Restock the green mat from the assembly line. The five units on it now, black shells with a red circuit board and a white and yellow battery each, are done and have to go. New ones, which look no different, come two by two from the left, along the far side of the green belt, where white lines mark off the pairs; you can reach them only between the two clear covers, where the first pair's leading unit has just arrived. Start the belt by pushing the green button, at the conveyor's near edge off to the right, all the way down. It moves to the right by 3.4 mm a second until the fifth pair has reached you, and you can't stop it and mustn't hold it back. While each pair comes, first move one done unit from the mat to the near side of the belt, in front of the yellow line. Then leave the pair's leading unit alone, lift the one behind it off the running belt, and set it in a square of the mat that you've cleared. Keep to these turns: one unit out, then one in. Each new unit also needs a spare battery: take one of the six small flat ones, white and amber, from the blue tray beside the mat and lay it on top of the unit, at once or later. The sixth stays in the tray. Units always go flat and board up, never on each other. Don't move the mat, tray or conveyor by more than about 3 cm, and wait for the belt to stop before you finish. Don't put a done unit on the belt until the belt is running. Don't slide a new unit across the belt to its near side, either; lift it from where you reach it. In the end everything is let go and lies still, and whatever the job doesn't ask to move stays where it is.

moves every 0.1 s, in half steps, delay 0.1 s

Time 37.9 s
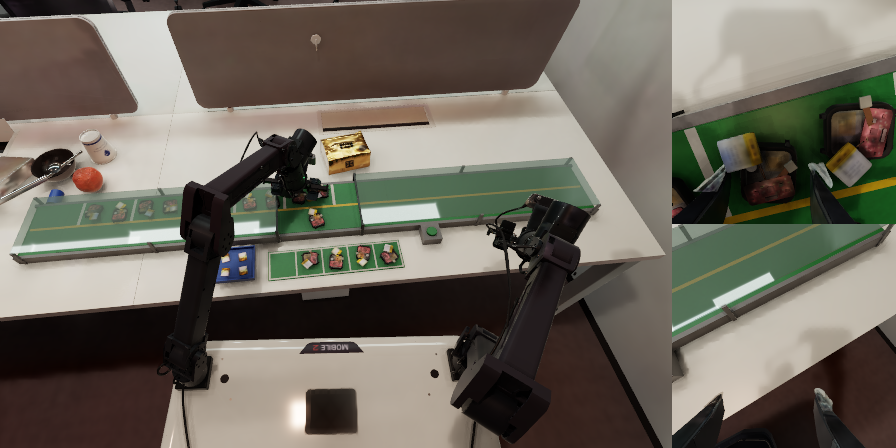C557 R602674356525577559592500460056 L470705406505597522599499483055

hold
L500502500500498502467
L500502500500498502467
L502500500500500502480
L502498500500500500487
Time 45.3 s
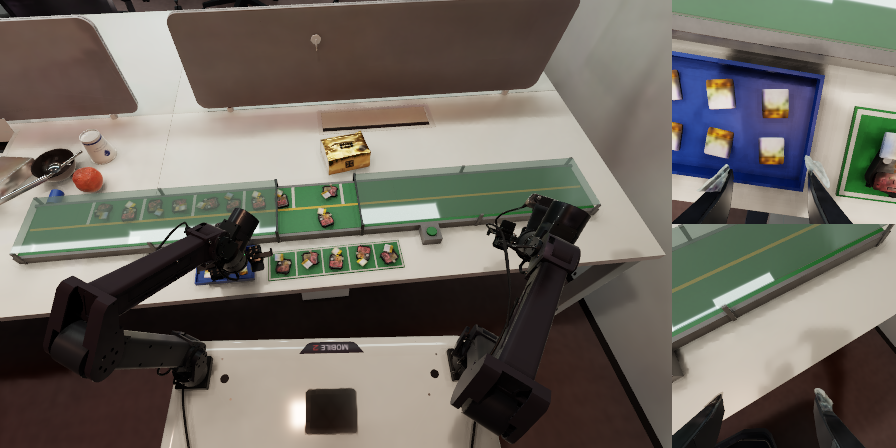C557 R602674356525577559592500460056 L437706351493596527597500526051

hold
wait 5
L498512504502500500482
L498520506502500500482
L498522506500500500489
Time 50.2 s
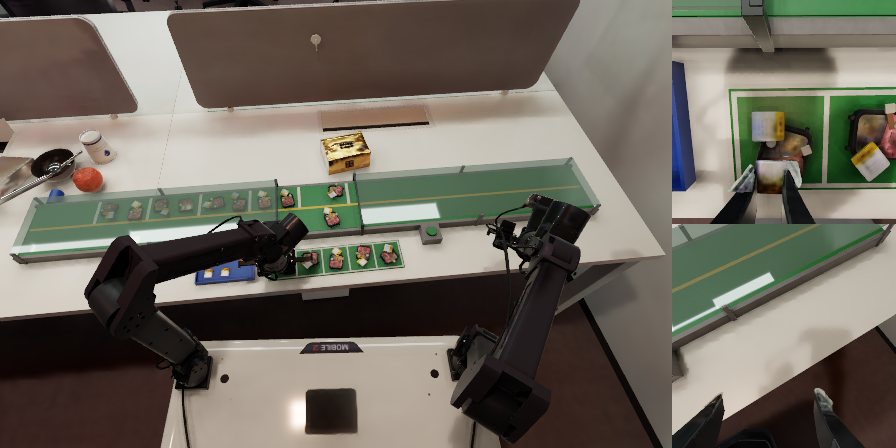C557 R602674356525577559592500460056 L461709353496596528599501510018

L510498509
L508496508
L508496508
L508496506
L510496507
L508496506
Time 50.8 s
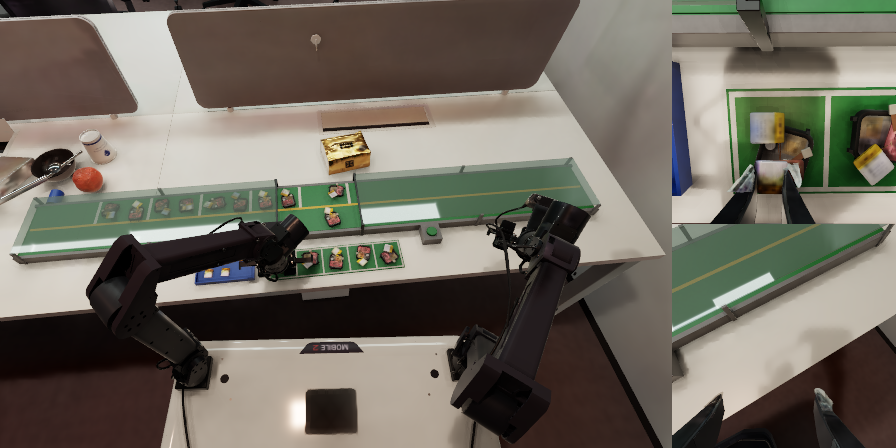C557 R602674356525577559592500460056 L461709353497596529600500510018

L504496504
hold
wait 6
L500500500500500502514
L500500500500500500514
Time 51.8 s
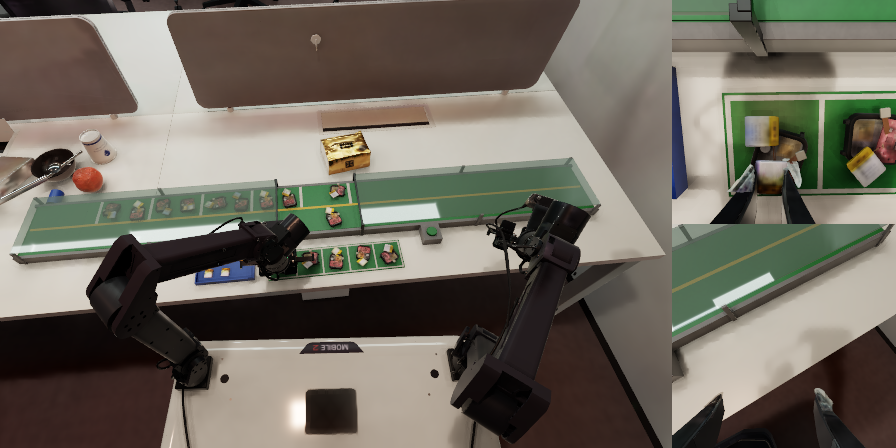C557 R602674356525577559592500460056 L462709353497595530599500510020

L500500500500500500511
hold
hold
hold
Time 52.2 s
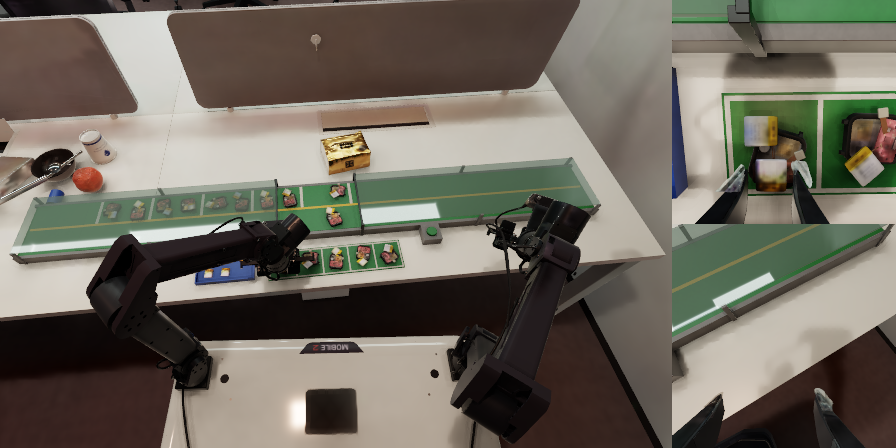C557 R602674356525577559592500460057 L462709354497595530600500510031

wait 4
L502484500498500500531
L506466502500500500531
L528464509500498500518
L543472516500496500500
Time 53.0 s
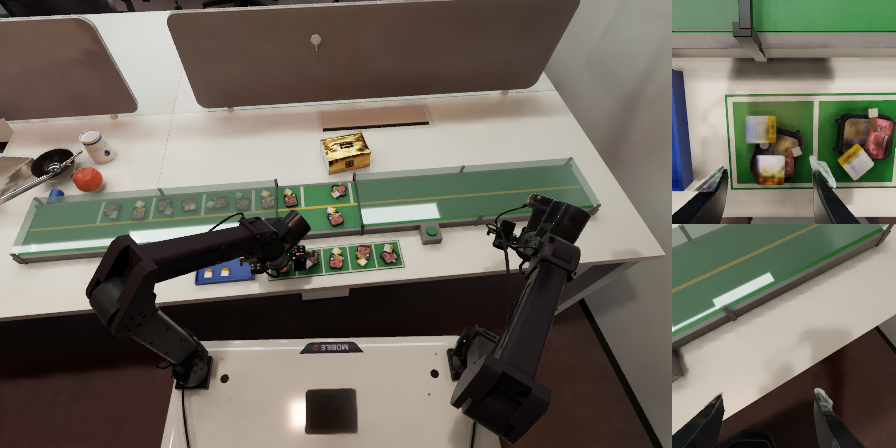C557 R602674356525577559592500460057 L463705354497596530599500510060

L549490519500494500500
L541500516500494500500
L533504514
L527502511500496500500
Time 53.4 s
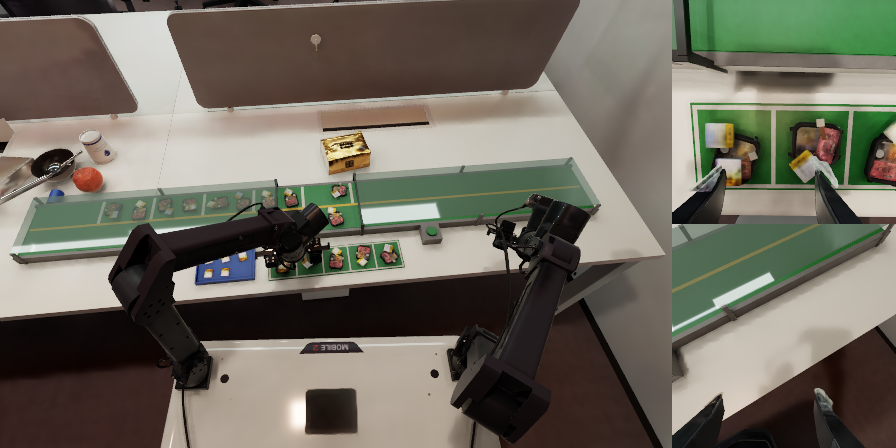C557 R602674356525577559592500460057 L472704358497596529599499513061

L523502511
L520502509
L516500507500498502500
L512500505
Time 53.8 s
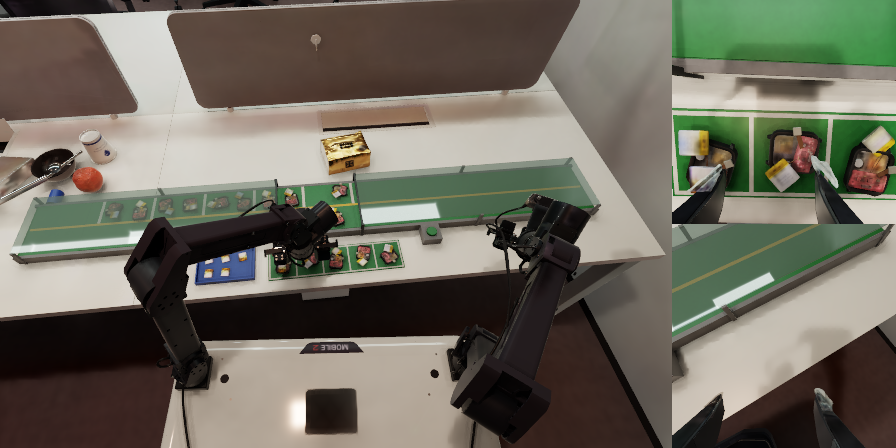C557 R602674356525577559592500460057 L476704360497596529599499514061

L512500505
L512502507
L514500507502498500500
L510500505
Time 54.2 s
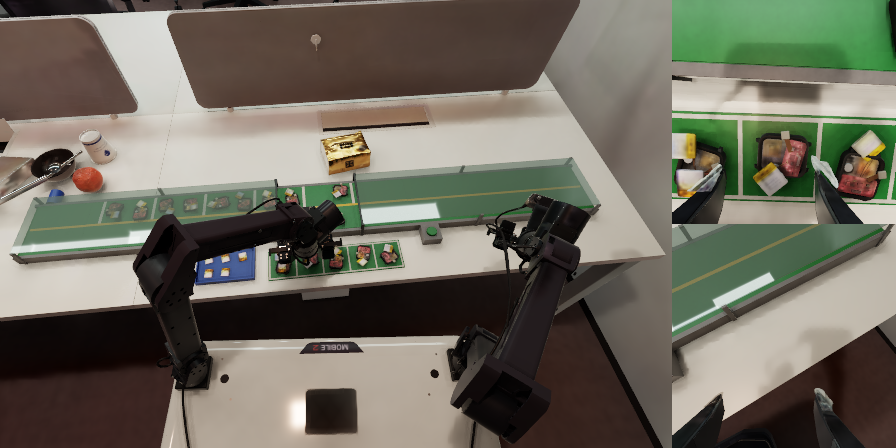C557 R602674356525577559592500460057 L478705361496596529599500515061

L506498502
hold
hold
hold
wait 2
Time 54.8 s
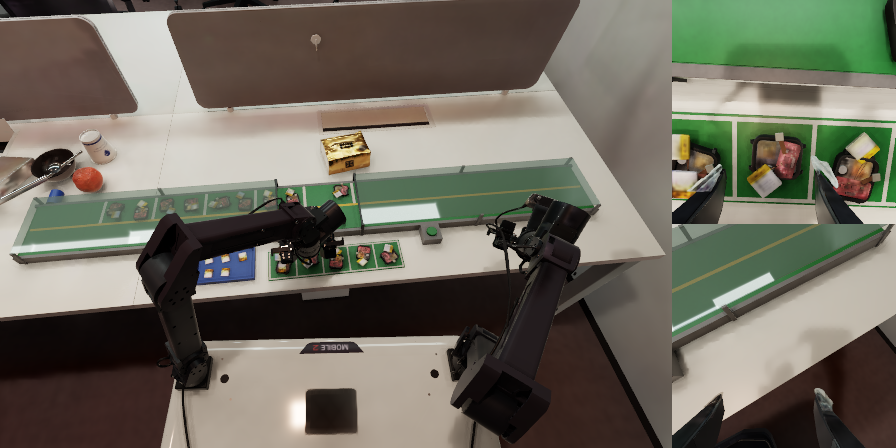C557 R602674356525577559592500460057 L479705361496596529599500516061

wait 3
L500512502500504500500
L502522504500506500500
L502526506500508500500
L502522506500506500500
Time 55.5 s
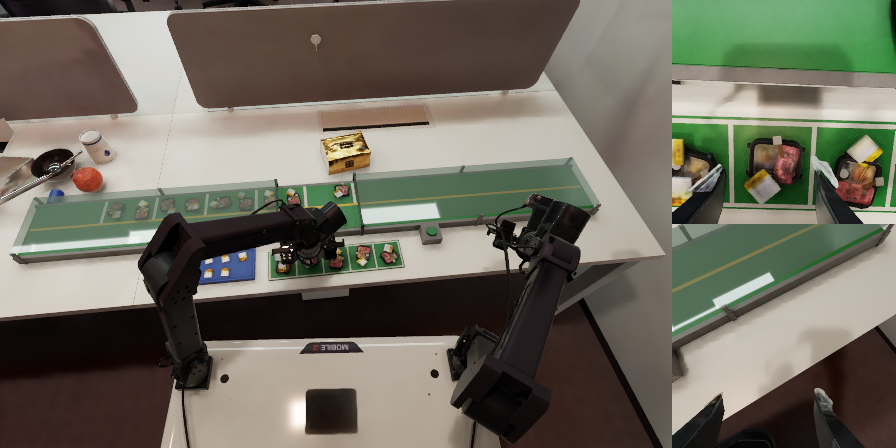C557 R602674356525577559592500460057 L479707361496595530599500514061

L504514504
L502512502
L502516500
L500518500
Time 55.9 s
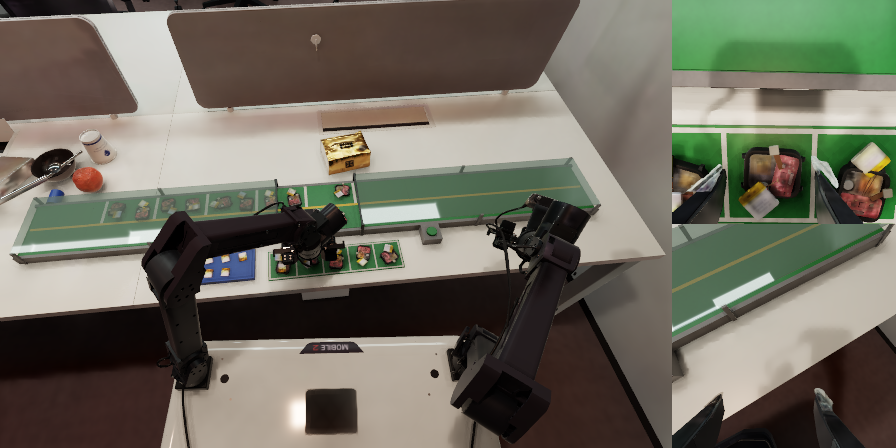C557 R602674356525577559592500460057 L479710362496595530599500512061

L500518500498504498500
L500512500
L502506500
L502504500
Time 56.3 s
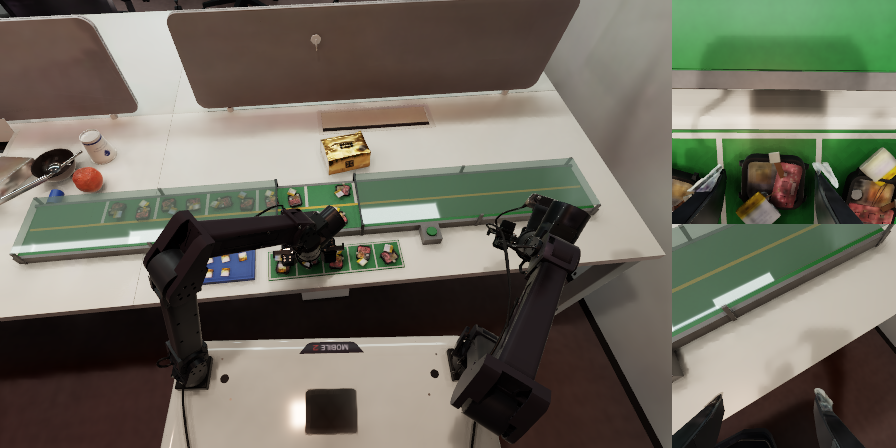C557 R602674356525577559592500460057 L479712362496595530599500511061

L502504498
hold
hold
hold
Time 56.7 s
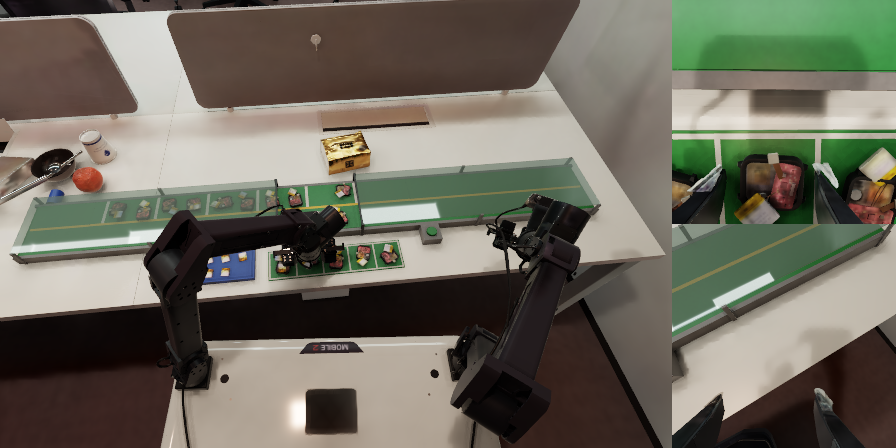C557 R602674356525577559592500460057 L479712362497595530599500511061

hold
L500500500500500500467
L500500500500500500467
L500500500500500500480
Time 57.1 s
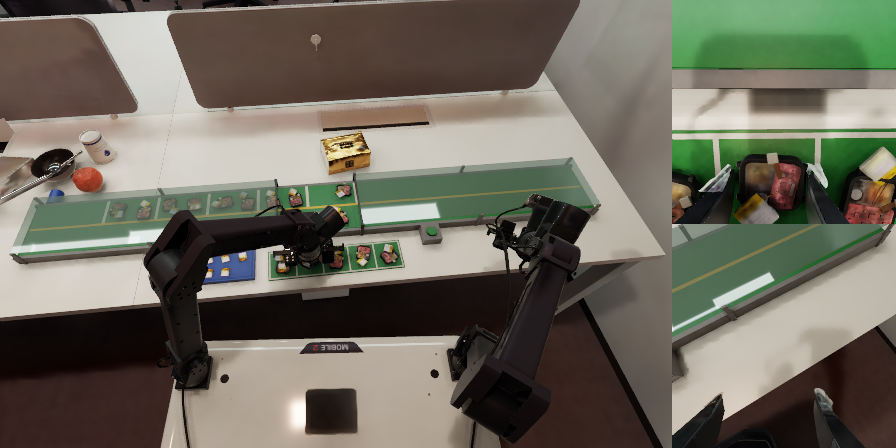C557 R602674356525577559592500460057 L479712362497596529599500511045

L500500500500500500487
L500500500500500500487
L500500500500500500487
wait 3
L500480504
L498460506
L495450526
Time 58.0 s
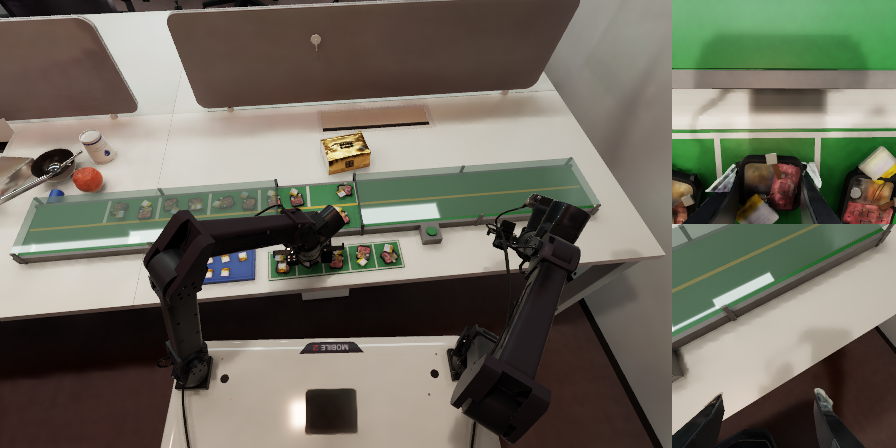C557 R602674356525577559592500460057 L479711362497596529599500510042

L490448544
L487462557
L485476559
L485486561
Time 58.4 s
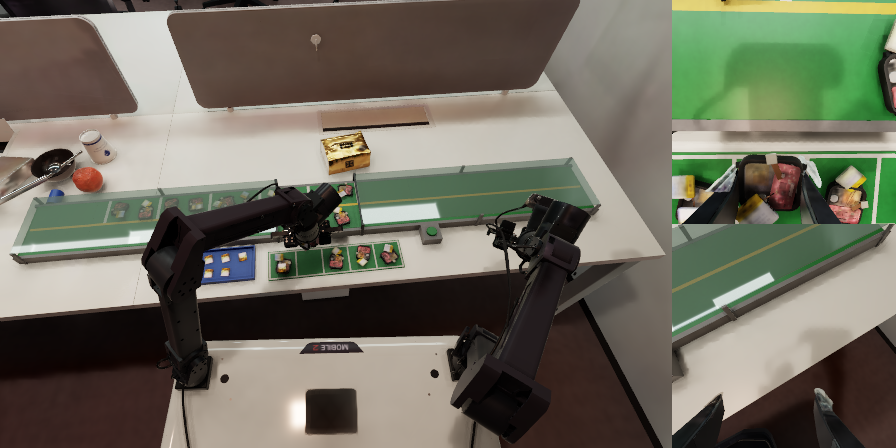C557 R602674356525577559592500460057 L478702372498595530599499511042

L487486563
L492490538
L494494532
L496494534
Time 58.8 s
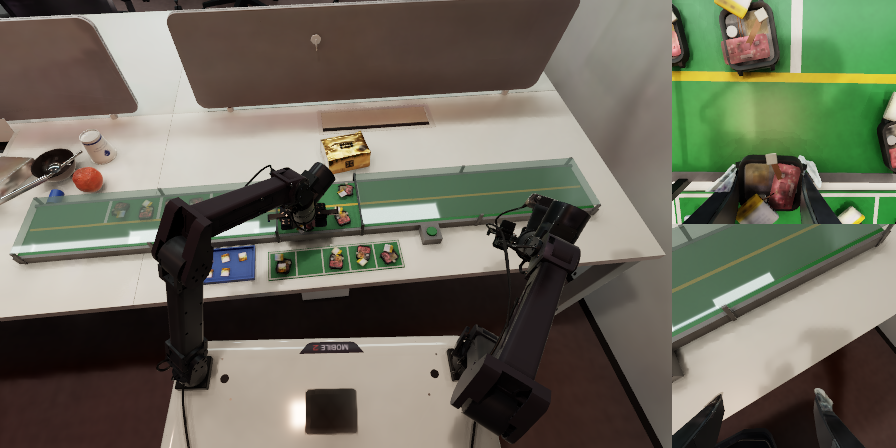C557 R602674356525577559592500460057 L476701382497596529599499511042

L494494540
L493496524
L497502516
L501506514
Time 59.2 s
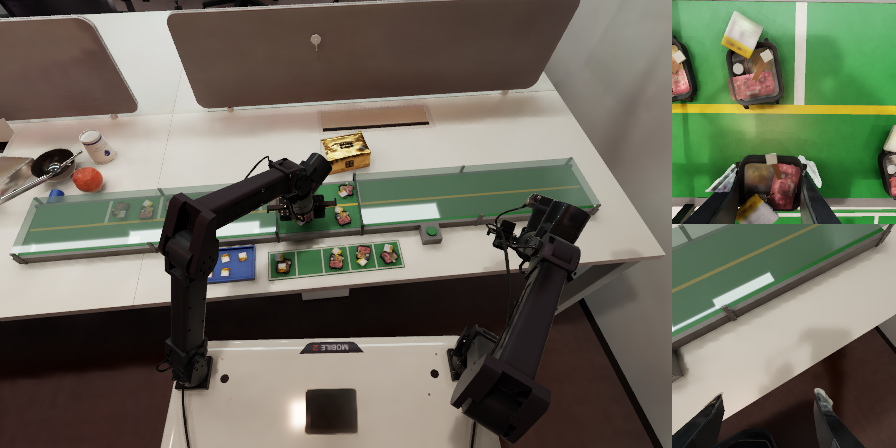C557 R602674356525577559592500460057 L474701388497596529599500511042

L499508516
L499506518
L501500514
L502504508
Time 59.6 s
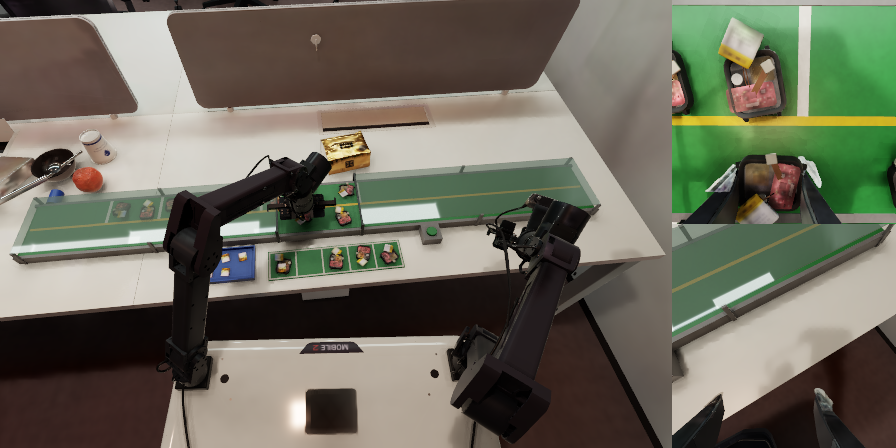C557 R602674356525577559592500460057 L474703390497596528599500511042

L504508504
L504512504
L502510502
L502504502
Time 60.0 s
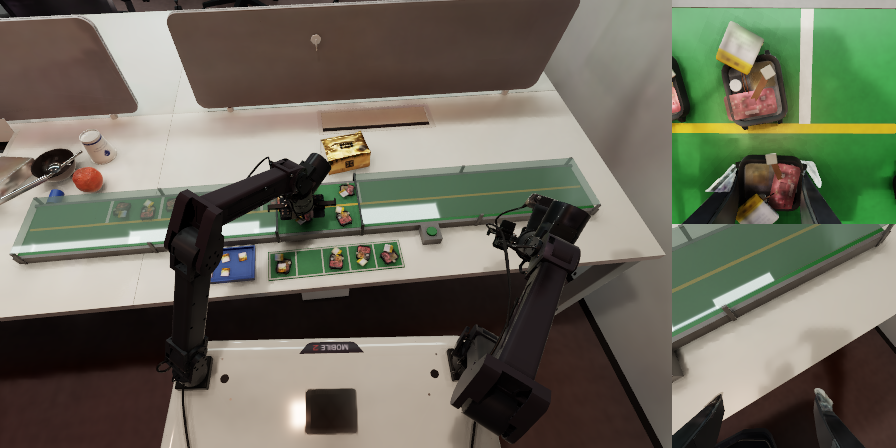C557 R602674356525577559592500460057 L474705390497596529599500511042

hold
hold
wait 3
L504498502502500500521
L506498502502500500521
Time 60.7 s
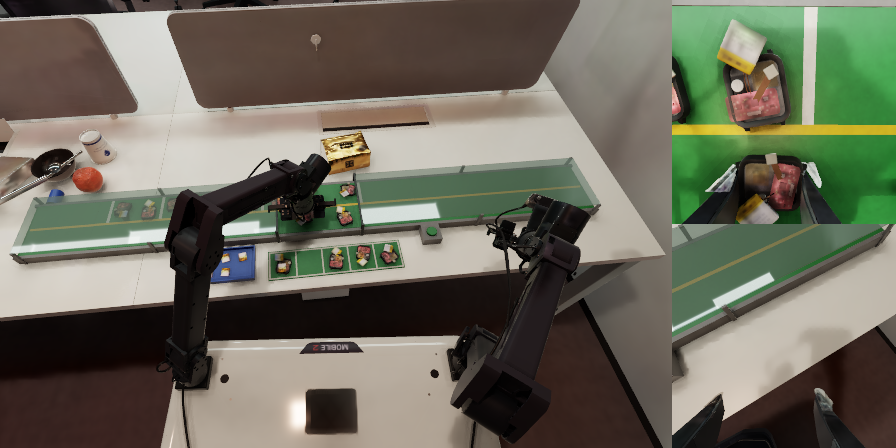C557 R602674356525577559592500460057 L474705391497596529599499511044

L506498502502498500515
hold
hold
hold
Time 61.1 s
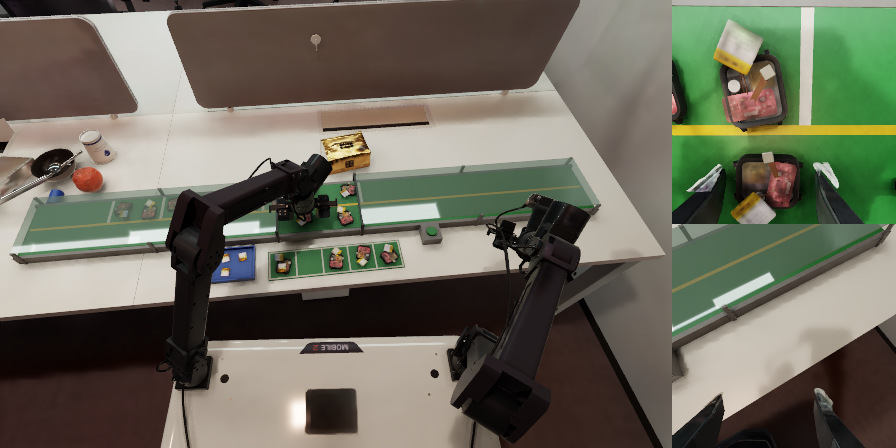C557 R602674356525577559592500460057 L475705391498596529599499510062

hold
hold
hold
hold
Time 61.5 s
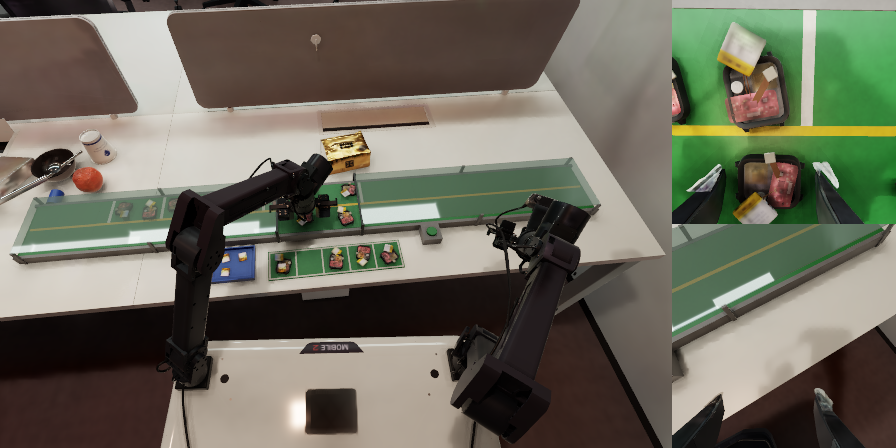C557 R602674356525577559592500460057 L475705391497596530599499511062

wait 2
L496484504
L493470510
L485468525500490502500
L480478531498484502500
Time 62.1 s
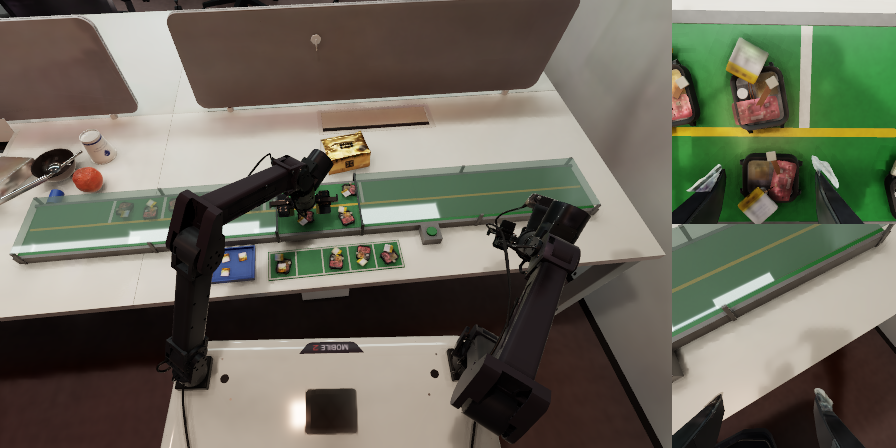C557 R602674356525577559592500460057 L475701393498595531599499512062

L477490527496482502500
L479494521496484502500
L483496519498486500500
L487498515498488500500
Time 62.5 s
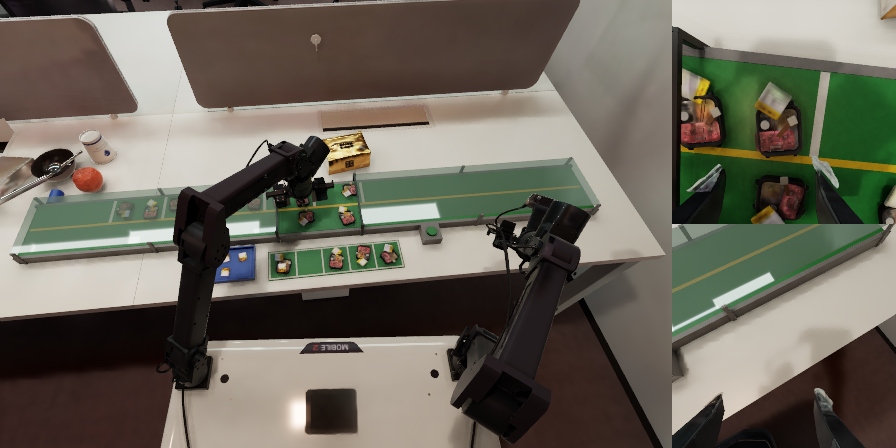C557 R602674356525577559592500460057 L472698399494595529597499523062

L487498511498490500500
L490498507498492502500
L489498509500494502500
L489500511500494500500
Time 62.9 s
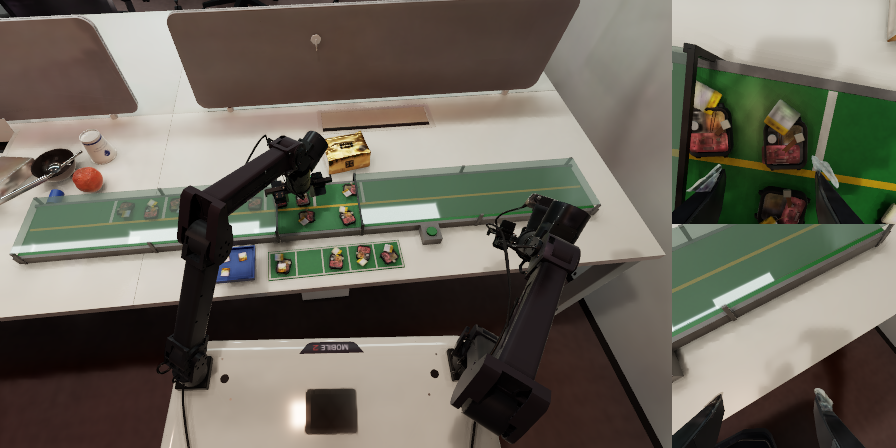C557 R602674356525577559592500460057 L470698401492595529596499527062

L489498511498494500500
L492498508
L494500500
L496502498
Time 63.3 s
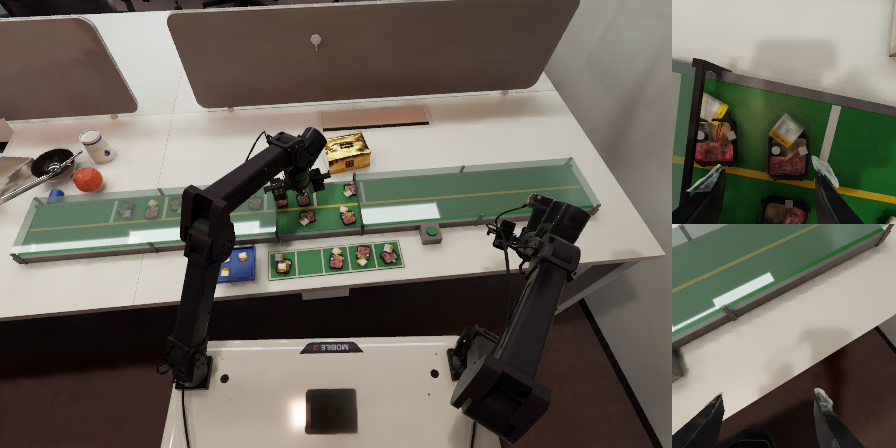C557 R602674356525577559592500460057 L469697403491595529595500530062

hold
hold
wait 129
L500512504500500500493
L500520506500502500493
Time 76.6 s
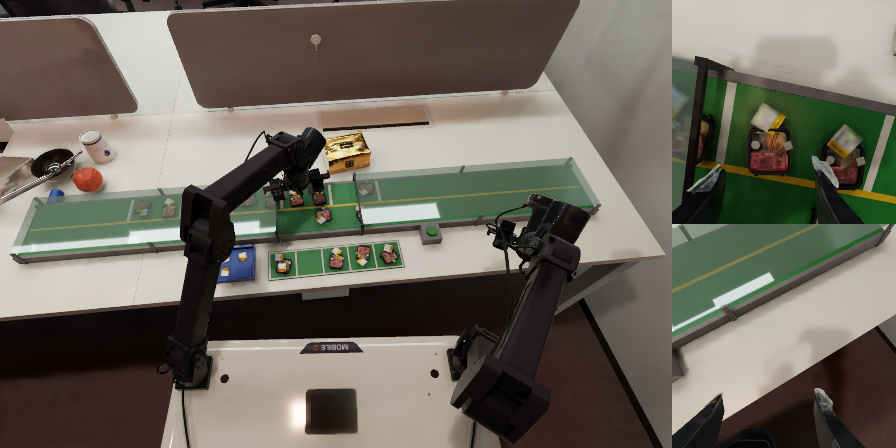C557 R602674356525577559592500460057 L469698403491596528595500530061

L502526508
L502524506
L502516506
L502514502
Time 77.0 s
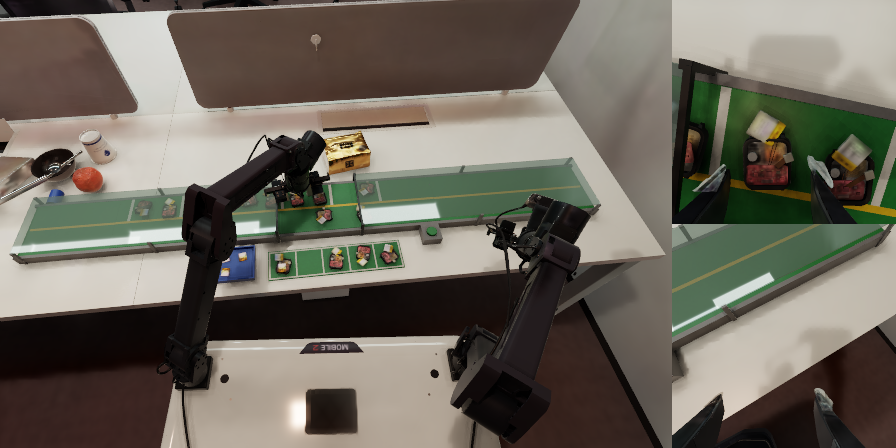C557 R602674356525577559592500460057 L469701404491596528595500530055

L500516502
L500518500500502500500
L500520502
L500514502
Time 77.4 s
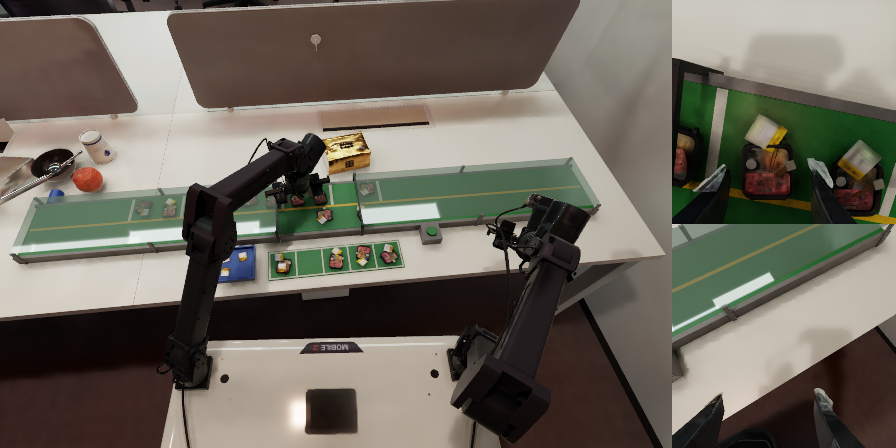C557 R602674356525577559592500460057 L469704404491596528595500530055

L502506502
hold
hold
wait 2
L502504500500502500467
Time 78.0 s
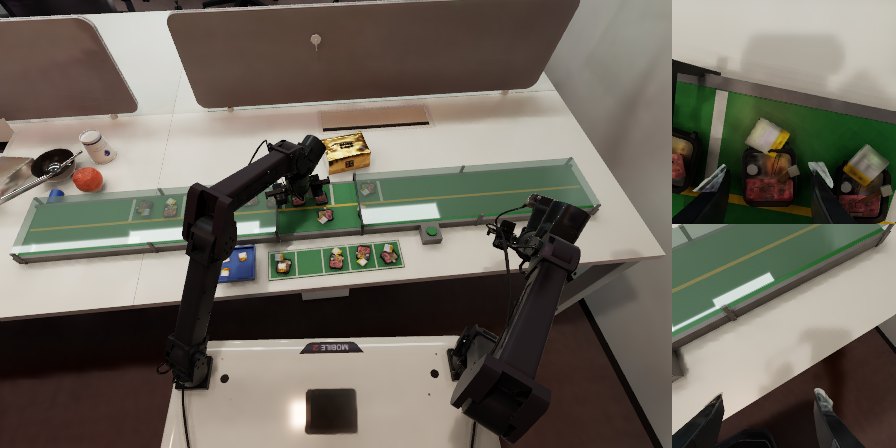C557 R602674356525577559592500460057 L469705405492596528596500529055

L502502500500502500467
L502502500500500500480
L502502500500500500487
L502500500500500500487
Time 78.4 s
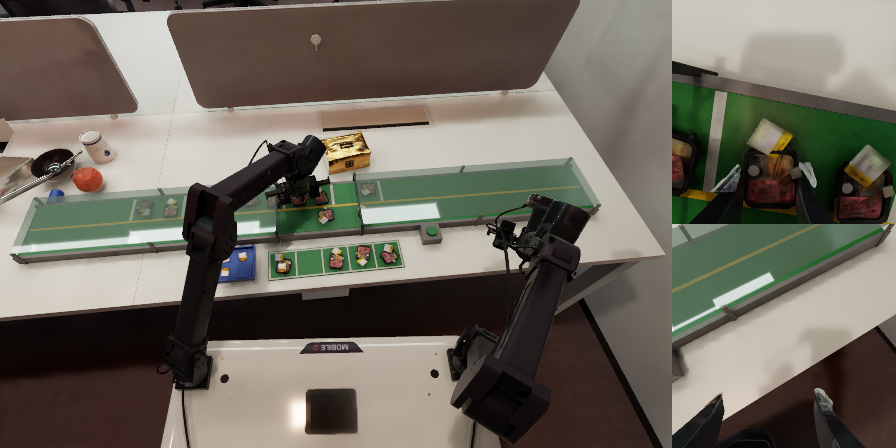C557 R602674356525577559592500460057 L470705405492596529596499529036

L502500500500500500487
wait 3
L501484490
L501466482
L506466456
L511466442
L515478435
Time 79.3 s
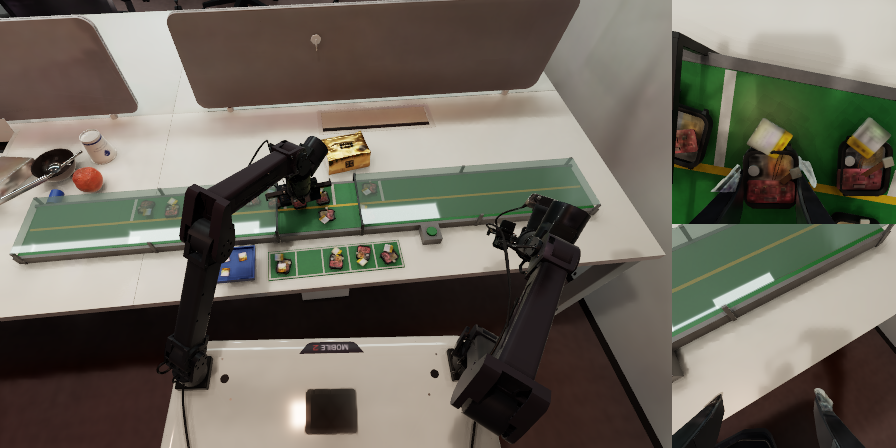C557 R602674356525577559592500460057 L470702399492596527596501528036

L515488437
L513492437
L513492439
L513492439
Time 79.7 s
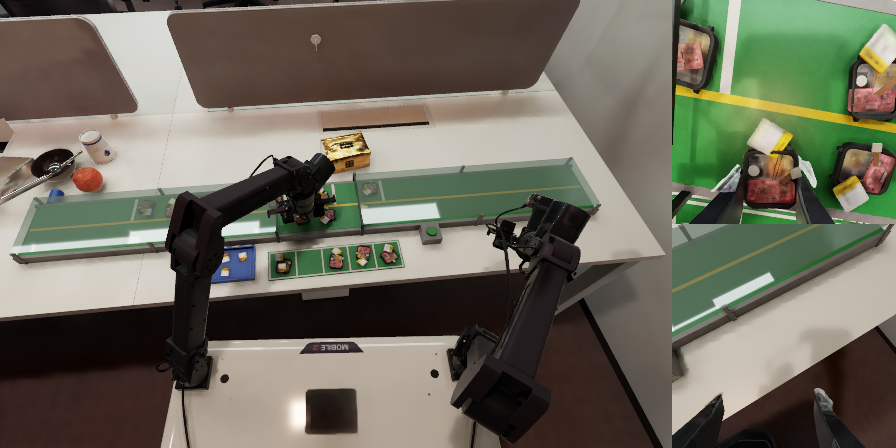C557 R602674356525577559592500460057 L474701384491596526596501527036

L515492439
L513492439
L513494439
L513496439
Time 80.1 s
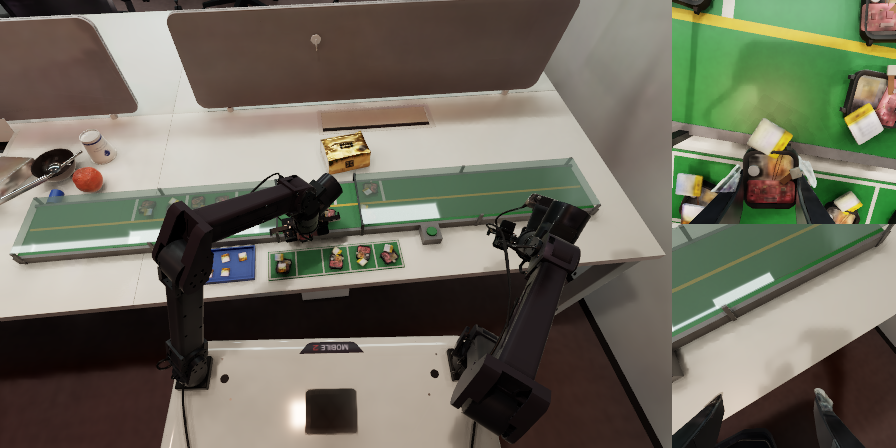C557 R602674356525577559592500460057 L477701371492596527596501527036

L513500439
L508498462
L505508472
L503516474
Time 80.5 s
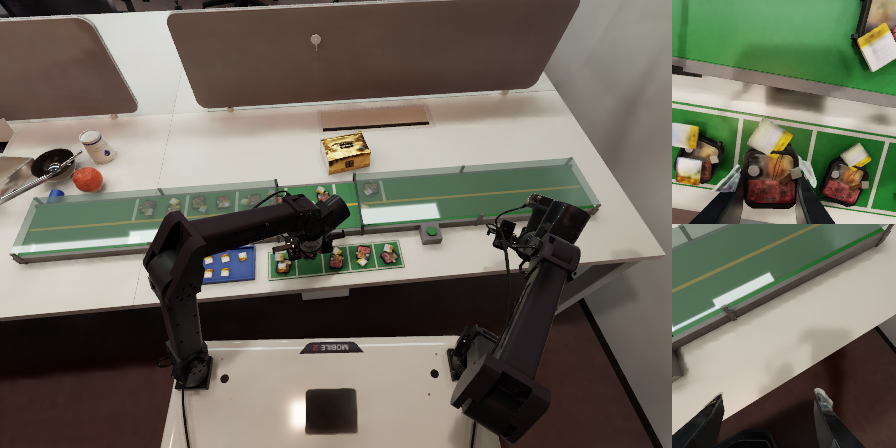C557 R602674356525577559592500460057 L479703361492596527596500528036

L503518474
L505516486
L502516498
L500514502
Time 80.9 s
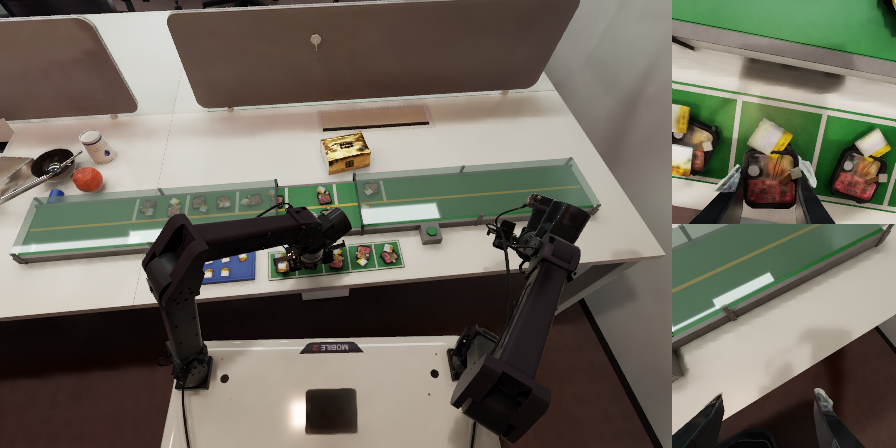C557 R602674356525577559592500460057 L479707357491596527596501528036

L500514502
L500512502
L500512502
L500512502
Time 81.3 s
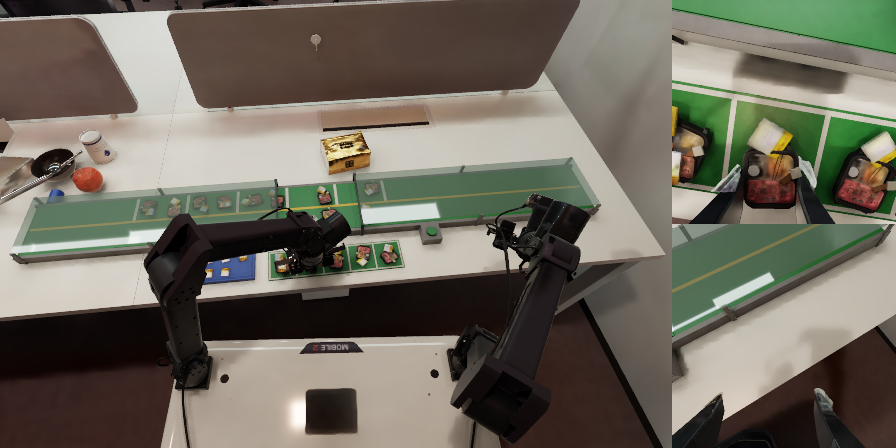C557 R602674356525577559592500460057 L480710357492596528596500528036

L498514502
L498510502
L498504504
hold
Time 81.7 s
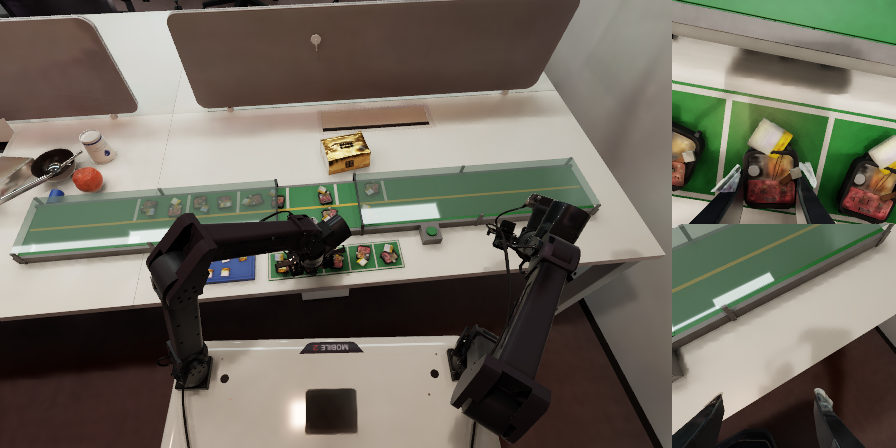C557 R602674356525577559592500460057 L480712357492596528596500528036

hold
hold
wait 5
L500498502500500500517
L500498500500500500517
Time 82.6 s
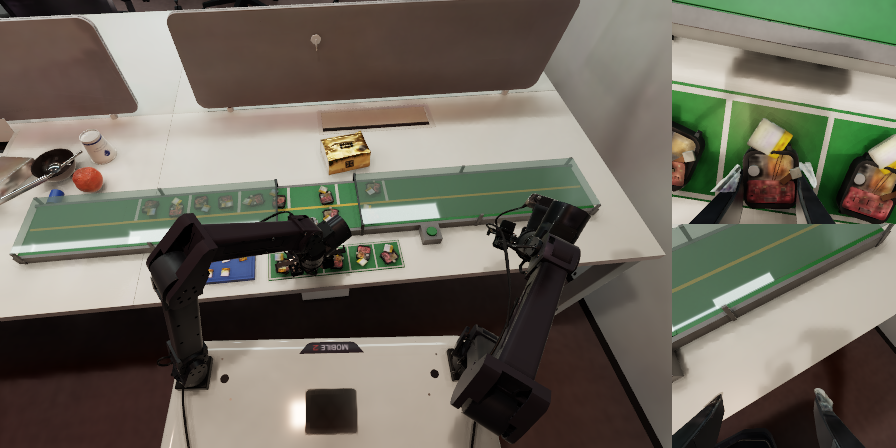C557 R602674356525577559592500460057 L480712357492595529596500528038

L500500498498500500512
hold
L500500496
L500500496
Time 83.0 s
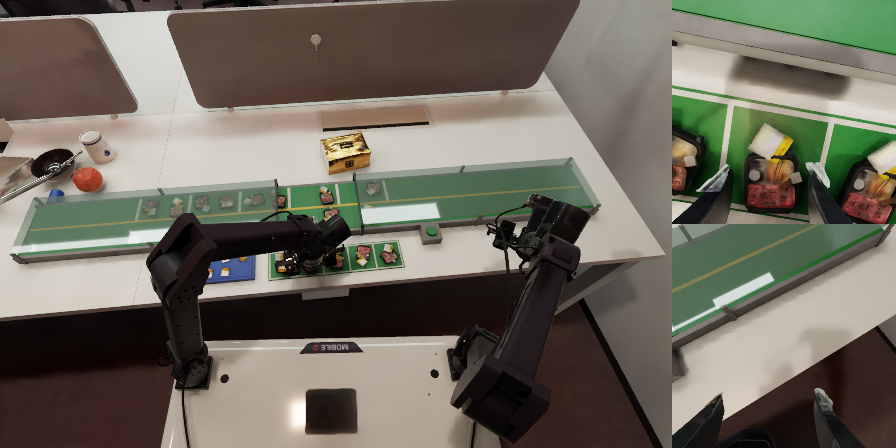C557 R602674356525577559592500460057 L479712358491595530596500529051

L502500496
L504500498
hold
hold
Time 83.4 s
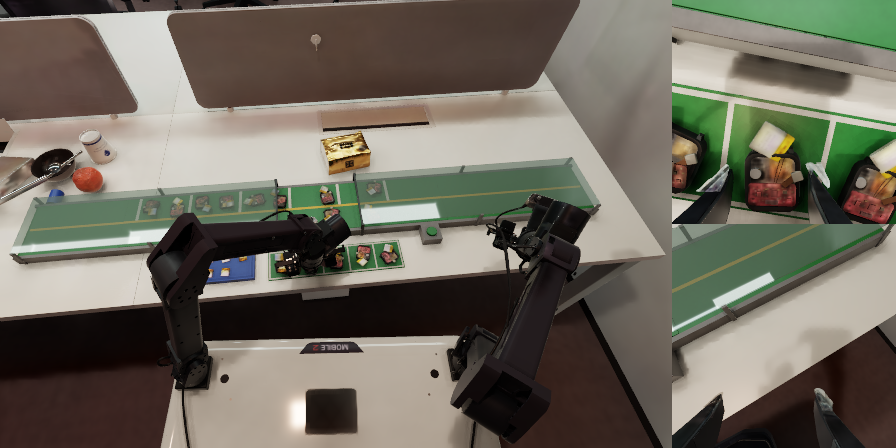C557 R602674356525577559592500460057 L479712357491596528596500529051

L498476498
L494454500
L470448502
L448456503
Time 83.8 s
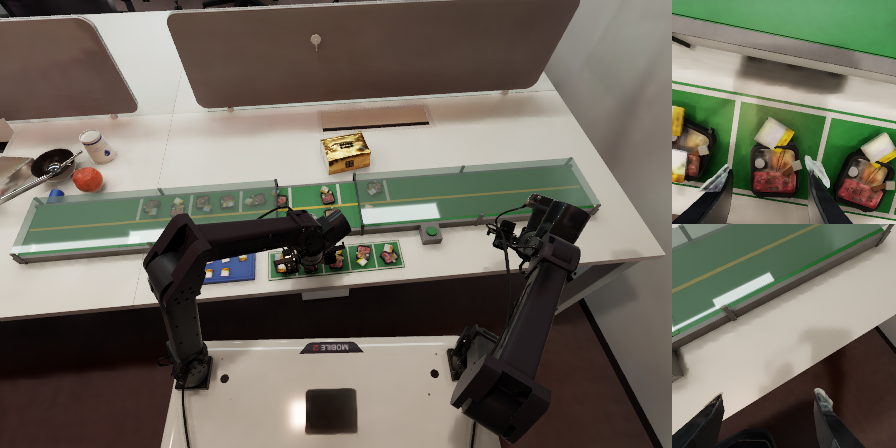C557 R602674356525577559592500460057 L479707357492596528596500529051

L428480504
L424496504
L426504506500506500500
L429504508502506498500
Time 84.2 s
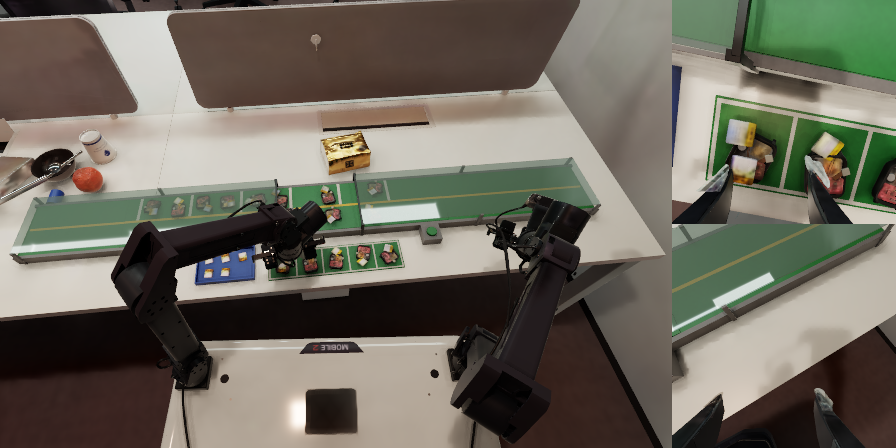C557 R602674356525577559592500460057 L463703358491596527596501529051

L429506510502506498500
L431506510
L433504511
L439504509
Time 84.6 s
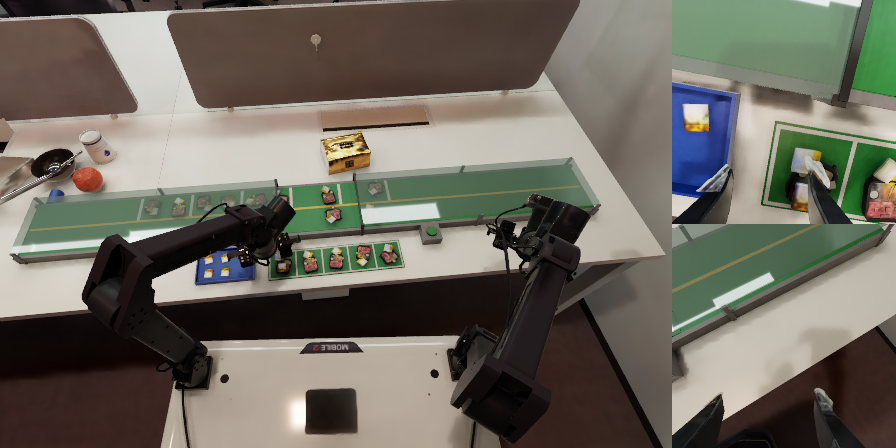C557 R602674356525577559592500460057 L451705359492596527596500528051

L458502506
L466502504502504500500
L472502507
L472502507
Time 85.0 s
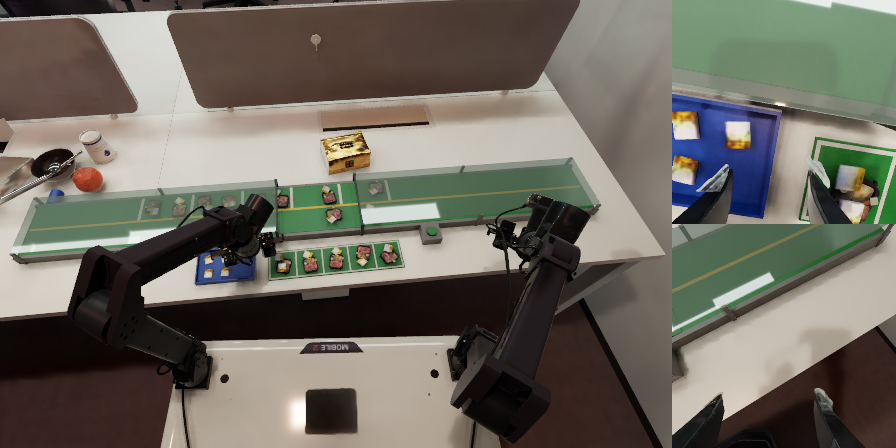C557 R602674356525577559592500460057 L441705360492596527596500528051

L478502505
L484500503
L486500503
L486500505
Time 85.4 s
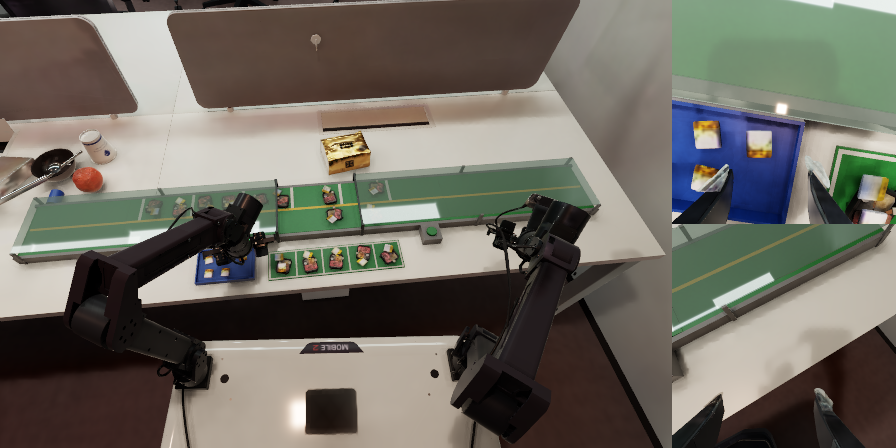C557 R602674356525577559592500460057 L437706360492596527596500527052

L486502505
L486502503502504500500
L492500504
L498498504
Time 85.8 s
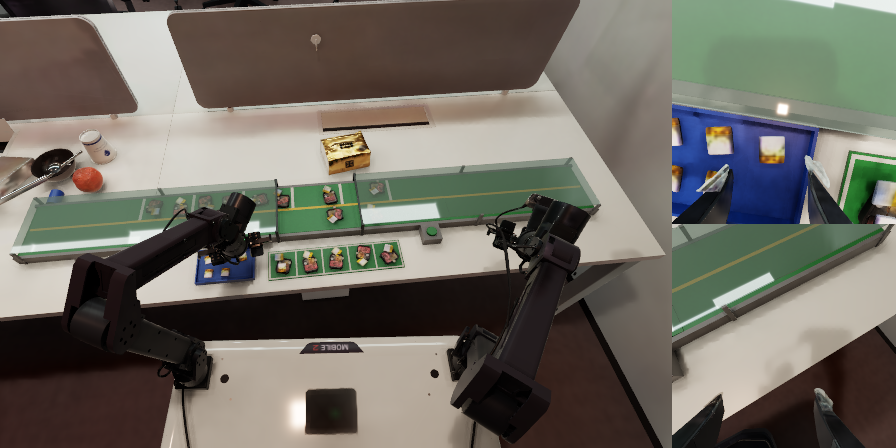C557 R602674356525577559592500460057 L435706360492596527597501526052

hold
hold
hold
hold
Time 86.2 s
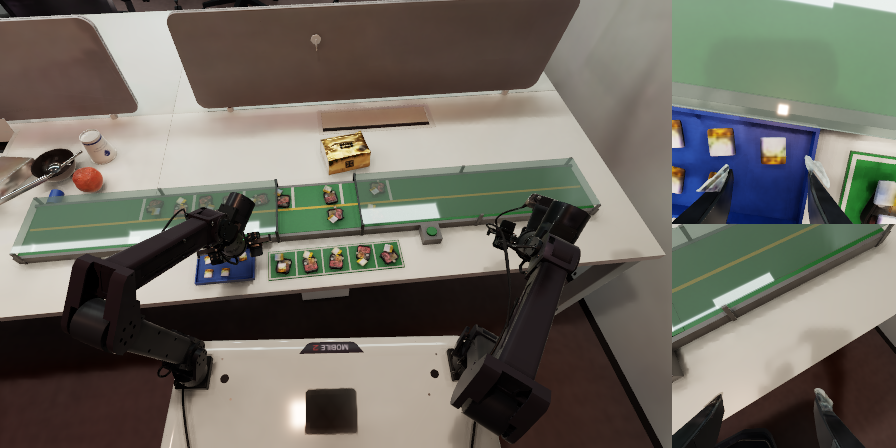C557 R602674356525577559592500460057 L435706361492596528597500526052

hold
hold
hold
hold
L498512504500498500482
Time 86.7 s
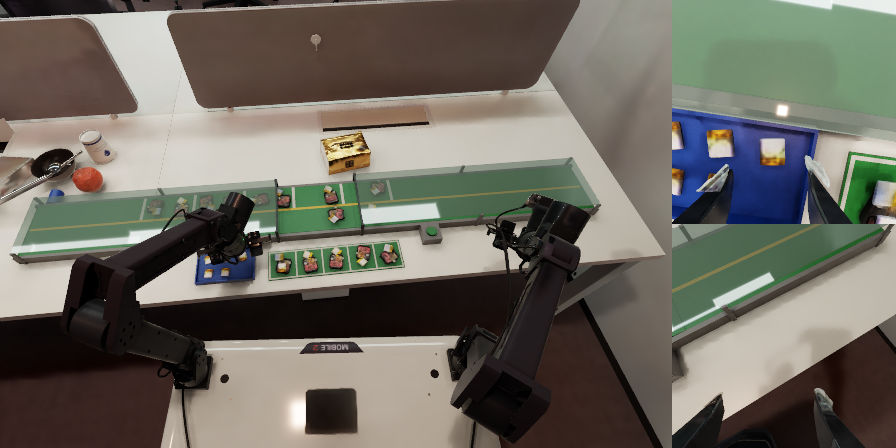C557 R602674356525577559592500460057 L435706361493596528597500525052

L498520506500498500481
L498524508500498500489
L500520508
L500512506
